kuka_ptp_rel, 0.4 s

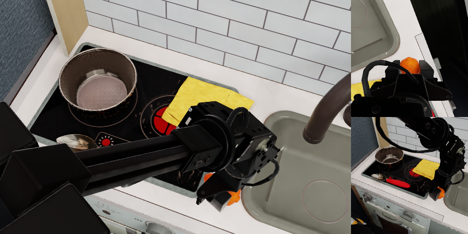R joints -27 5 37 1 50 85, 227 -105 68, -1 0 -100, -92 39 1, 29. Camera -4 -129 610, 48 20 -85, 38 -92 0

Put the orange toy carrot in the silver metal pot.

PTP_REL {A1 9.84, A2 -2.35, A3 -2.14, A4 -0.47, A5 4.50, A6 4.78}
GRIP(0.0)
